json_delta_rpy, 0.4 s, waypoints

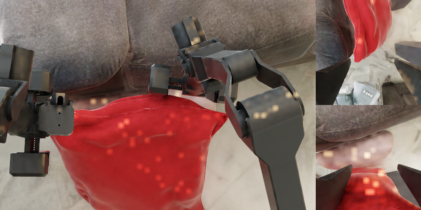R 395 -182 -12, 6 10 -99, -31 -94 -11, 86. L 346 115 139, 2 -13 -99, -97 22 -5, 86. Camera 148 -60 991, 23 -5 -97, -21 -98 0

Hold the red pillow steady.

{"right": {"position": {"x": -18.9, "y": 4.2, "z": 5.8}, "rotation": {"roll": 0.0, "pitch": 0.5, "yaw": 0.1}}, "left": {"position": {"x": -0.1, "y": 0.1, "z": -0.4}, "rotation": {"roll": 0.1, "pitch": 0.0, "yaw": -0.4}}}
